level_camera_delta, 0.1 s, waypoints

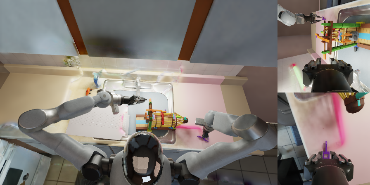R 483 1176 349, 14 99 -3, 30 -1 95, 27. L 47 959 522, 85 47 23, -48 87 0, 29. Camera 1228, 1 85 52, 100 -1 0

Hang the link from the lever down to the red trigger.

R503523499499499501501 L500499500501500502501
